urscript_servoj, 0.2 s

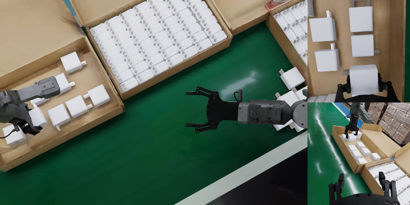R joints 66 74 -102 -106 44 -33 24, 366 -87 202, 25 95 -20, 91 -16 37, 70. L joints -81 62 99 -82 -25 31 -60, 440 333 74, 7 -20 -98, -94 -33 0, 49. Camera 124 46 1097, 29 -5 -96, -16 -99 0
servoj([1.1579, 1.2934, -1.7738, -1.8584, 0.7699, -0.5691, 0.4230]) # right
rq_move(2) # right
servoj([-1.4154, 1.0782, 1.7333, -1.4384, -0.4443, 0.5476, -1.0475]) # left
rq_move(79) # left

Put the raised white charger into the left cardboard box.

servoj([-1.3413, 1.0431, 1.7437, -1.3846, -0.4621, 0.5034, -0.9800]) # left
rq_move(235) # left
